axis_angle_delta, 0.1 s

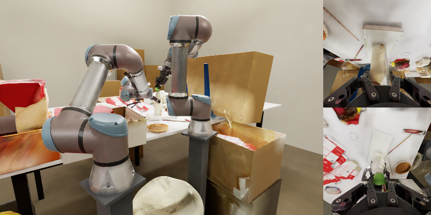R 432 -408 252, 15 48 -86, -96 29 0, 39. L 433 -410 142, -38 -75 -55, 89 -45 0, 65. Camera -472 603 385, 63 -74 -21, -76 -65 0

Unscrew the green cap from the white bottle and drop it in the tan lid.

right position: -1.1 0.5 1.6; rotation: -0.45 -0.71 0.54 0.3; gripper: 0.1
left position: 0.2 0.4 0.3; gripper: 8.8
